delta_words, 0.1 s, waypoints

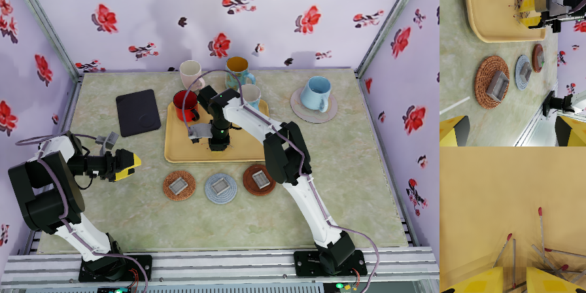R -12 937 554, -15 99 -2, -9 1 100, 17. L -255 838 421, 86 47 21, 49 -87 -5, 67. Camera 955, 0 86 51, 100 0 0

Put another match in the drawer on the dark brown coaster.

R down 4 near 1 tipaway 0 close 17 L down 1 near 1 tipright 1 open 1
